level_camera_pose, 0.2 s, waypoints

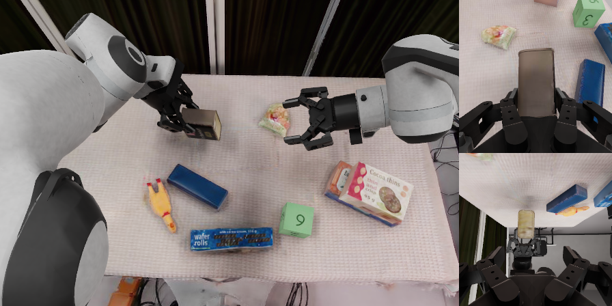R 147 650 343, -91 42 3, -3 0 -100, 85. L -81 719 387, 57 81 -14, -19 -3 -98, 49. Camera 852, 2 93 38, 100 -2 0
R537663336409542503497500400085 L480680347557581486481497402049

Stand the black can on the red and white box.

L489674344566575492488500401009
